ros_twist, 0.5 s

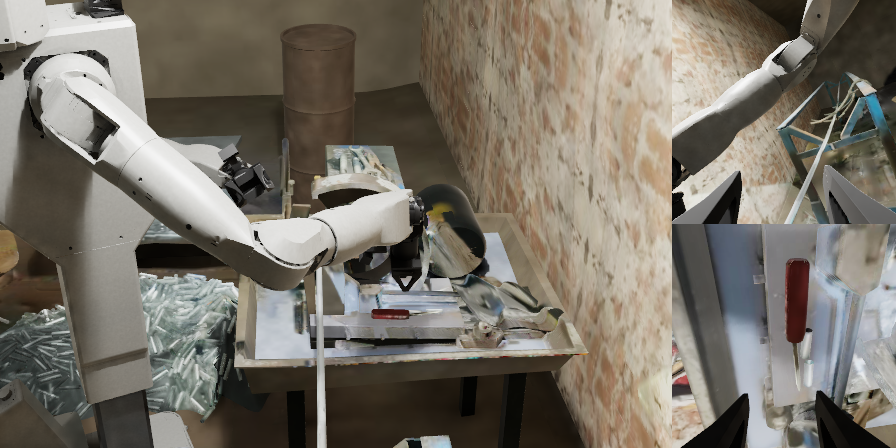R 647 -263 177, 10 14 -98, 40 90 17, 41. L 368 -39 368, -17 -94 29, -91 3 -42, 51. Camera -171 -1661 1260, 36 79 -50, 91 -42 0

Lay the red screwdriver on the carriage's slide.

finished: true
